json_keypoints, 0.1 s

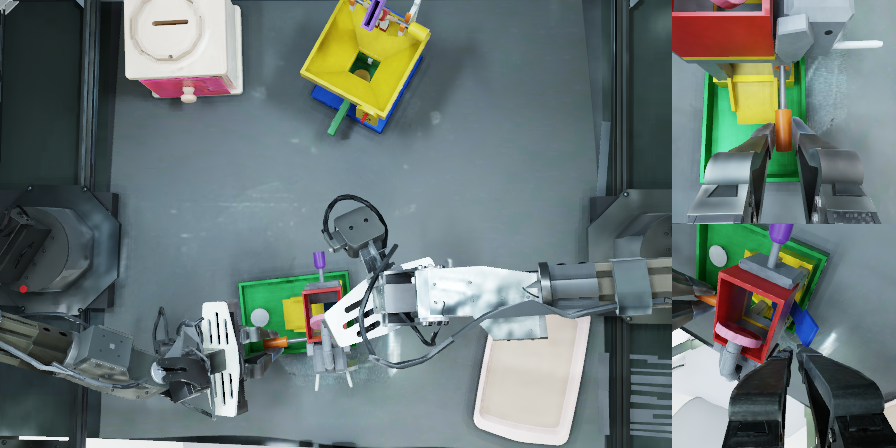R -77 -17 153, -15 31 -94, 42 -84 -34, 0. L -136 113 73, 5 -49 -87, -99 -12 1, 12. Camera 6 -4 876, 5 3 -100, 1 -100 -3
{"right": {"points": [-58.7, -53.7, 265.5, -81.2, -8.6, 156.2, -72.8, -25.4, 149.3]}, "left": {"points": [-142.7, 171.9, 177.3, -152.2, 110.7, 73.3, -120.5, 114.4, 73.1]}}

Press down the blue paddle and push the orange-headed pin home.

{"right": {"points": [-58.3, -52.7, 257.1, -80.8, -7.5, 147.8, -72.5, -24.3, 140.9]}, "left": {"points": [-142.6, 172.2, 177.2, -146.1, 111.8, 73.1, -126.2, 114.1, 73.0]}}
